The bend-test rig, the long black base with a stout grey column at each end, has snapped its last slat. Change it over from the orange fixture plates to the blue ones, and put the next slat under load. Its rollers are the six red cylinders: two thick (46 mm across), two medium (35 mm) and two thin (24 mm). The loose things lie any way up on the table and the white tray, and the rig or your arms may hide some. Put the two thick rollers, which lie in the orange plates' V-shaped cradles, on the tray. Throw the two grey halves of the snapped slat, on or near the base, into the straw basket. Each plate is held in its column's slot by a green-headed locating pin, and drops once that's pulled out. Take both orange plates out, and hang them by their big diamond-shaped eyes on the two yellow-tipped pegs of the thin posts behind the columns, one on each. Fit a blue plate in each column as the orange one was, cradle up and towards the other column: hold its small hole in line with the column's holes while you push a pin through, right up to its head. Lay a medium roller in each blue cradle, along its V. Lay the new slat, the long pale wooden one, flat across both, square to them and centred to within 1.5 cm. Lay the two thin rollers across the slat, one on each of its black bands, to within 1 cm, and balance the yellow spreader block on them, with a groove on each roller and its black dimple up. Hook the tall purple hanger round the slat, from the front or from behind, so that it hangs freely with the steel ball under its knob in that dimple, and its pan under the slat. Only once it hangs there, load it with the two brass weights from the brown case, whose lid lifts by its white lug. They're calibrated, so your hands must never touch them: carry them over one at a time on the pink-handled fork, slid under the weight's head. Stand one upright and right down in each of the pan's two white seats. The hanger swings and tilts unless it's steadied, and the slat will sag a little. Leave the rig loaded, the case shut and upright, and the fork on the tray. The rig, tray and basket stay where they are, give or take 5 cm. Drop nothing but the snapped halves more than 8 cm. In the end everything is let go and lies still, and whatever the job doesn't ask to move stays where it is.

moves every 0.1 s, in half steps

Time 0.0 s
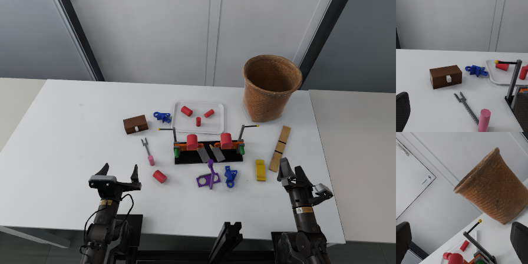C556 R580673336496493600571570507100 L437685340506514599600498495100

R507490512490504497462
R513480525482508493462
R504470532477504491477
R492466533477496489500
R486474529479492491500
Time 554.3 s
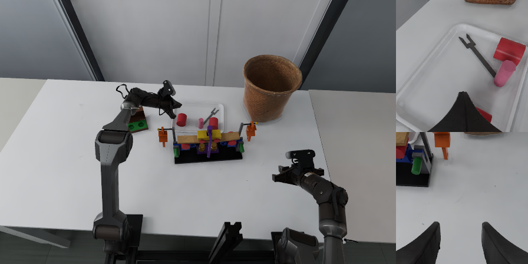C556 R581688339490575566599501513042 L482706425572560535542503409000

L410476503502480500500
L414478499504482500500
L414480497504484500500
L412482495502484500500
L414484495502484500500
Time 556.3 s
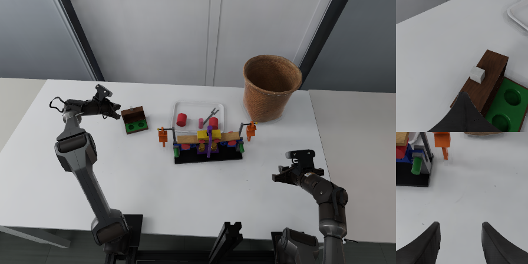C556 R581688339490575566599501513042 L413709425548565560577502436000

L470512504
L476510503496498502500
L480508505
L478508505496498502500
L480508503
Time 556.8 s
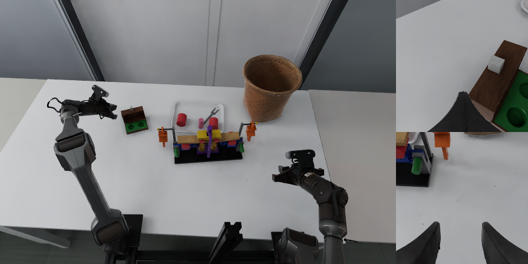C556 R581688339490575566599501513042 L408712426545566560579502438000

L484506501496498502500
L484504503
L484504505498498504500
L482506505
L486504503
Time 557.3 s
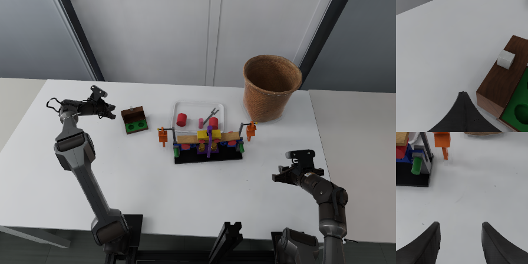C556 R581688339490575566599501513042 L405713427544567560580502439000

L488502503
L492500500
L494498500
L494498500
L494498500
L494498500
L494498500
L496498500
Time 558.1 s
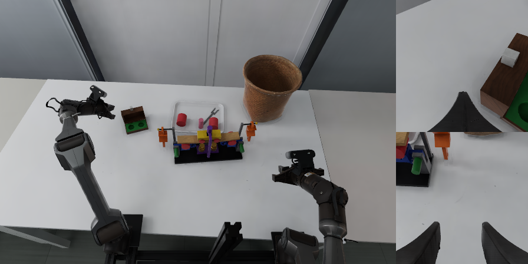C556 R581688339490575566599501513042 L404713427543567560580502440000

hold
hold
hold
hold
L508512508
L515526515498500500500
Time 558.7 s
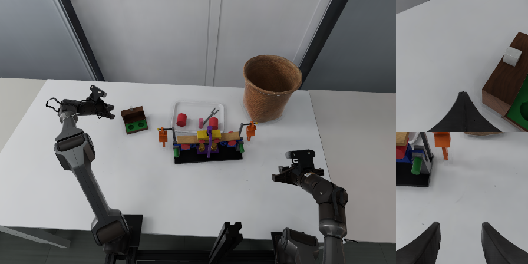C556 R581688339490575566599501513042 L404714428543568559580502440000

L523534523
L526536531
L526530531
L522524529
L523512513
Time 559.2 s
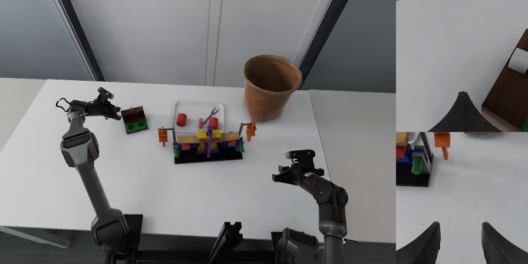C556 R581688339490575566599501513042 L409722431544569557579501438000

L524500497
L523488483
L521478475
L520474471
L522476465
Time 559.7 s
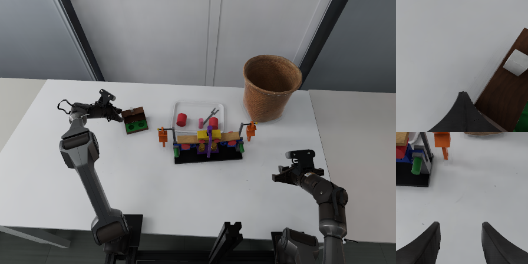C556 R581688339490575566599501513042 L412720427542569558580502440000

L522482463
L522488461
L522496459
L520500459
L520506459
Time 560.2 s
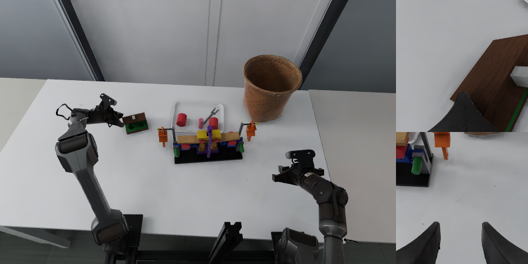C556 R581688339490575566599501513042 L415718419543569558580501440000

L516510461
L511506475
L503500490
L496488492
L489480487
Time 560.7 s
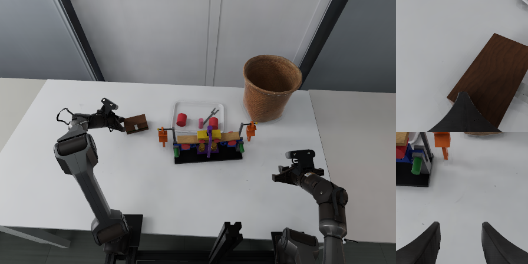C556 R581688339490575566599501513042 L416719415543569558579501439000

L485474481
L485470475
L488470471
L488470469
L502464458498496498500
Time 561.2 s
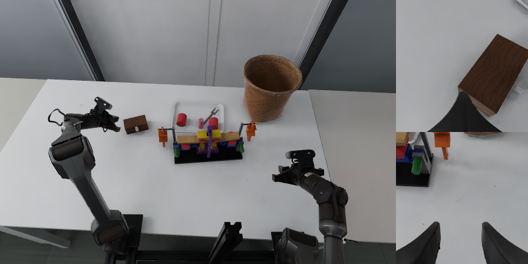C556 R581688339490575566599501513042 L412713411542568560580503441000

L515456447496492498500
L528458432496488498540
L532466424496486498540
L530476422496482500540
L528478422496480500528
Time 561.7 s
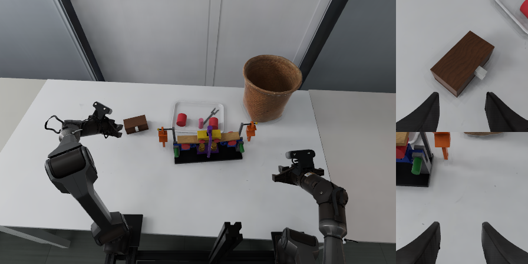C556 R581688339490575566599501513042 L418706396538570561585501447050

L526476424498480502514
L528474426498480500500
L530476424498480500500
L530478422496480502500
L530480422496480502500
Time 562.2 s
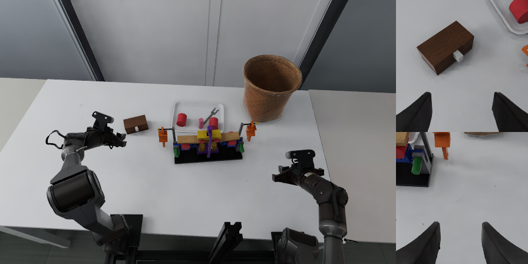C556 R581688339490575566599501513042 L423699380529571565591500459059

L530480422496480502500
L530480420496482502500
L528480422496482502500
L528480420494480502500
L528482422494480502500
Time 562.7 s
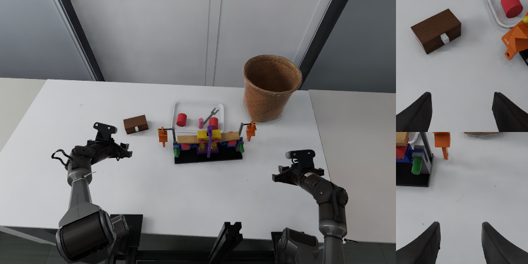C556 R581688339490575566599501513042 L430693364519573566596501471059

L524486433496484500500
L523490439496486500500
L521492447496490500500
L517494453496490498500
L512500465496494498500
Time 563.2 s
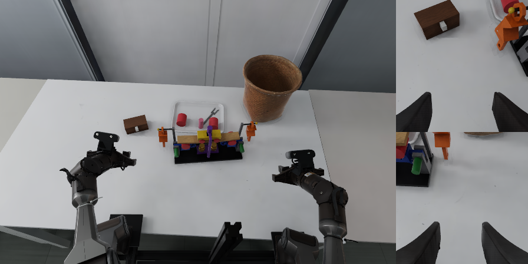C556 R581688339490575566599501513042 L433689354513574566598501480059

L512502471496494500500
L513502473
L511500475
L509500477498496500500
L507502484
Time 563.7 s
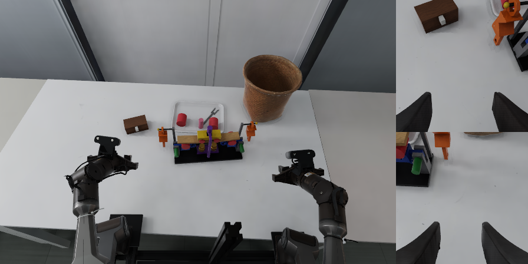C556 R581688339490575566599501513042 L435688349511575566599501483059

L507502484
L507502484498498500500
L505502486
L503504490
L502504494
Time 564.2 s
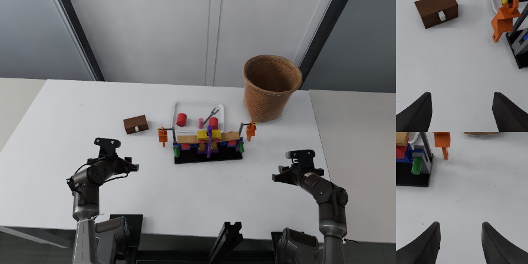C556 R581688339490575566599501513042 L436688347510575565599500485059

L502502496
L502504498
L502504498
hold
hold
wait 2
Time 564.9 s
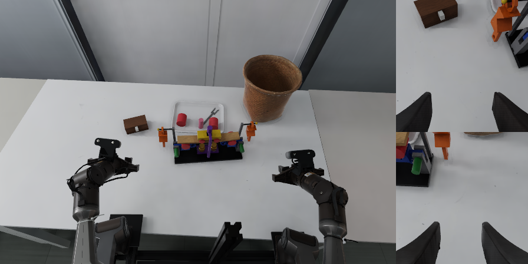C556 R581688339490575566599501513042 L436688347510575565599500485059

hold
hold
hold
hold
hold
hold
